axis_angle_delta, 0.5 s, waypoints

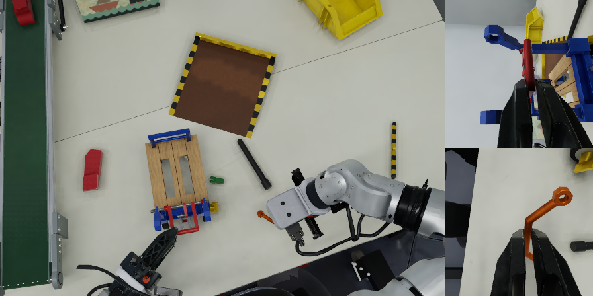R 207 -119 88, -3 52 -85, 99 14 5, 6. L 237 69 132, 54 -84 -1, -2 0 -100, 7. Camera 78 37 947, 32 -11 -94, -33 -94 0

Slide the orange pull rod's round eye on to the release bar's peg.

right position: -1.8 6.0 0.5; rotation: 0.89 0.26 -0.36 16.4; gripper: 0.0
left position: 0.0 0.0 0.0; gripper: 0.0
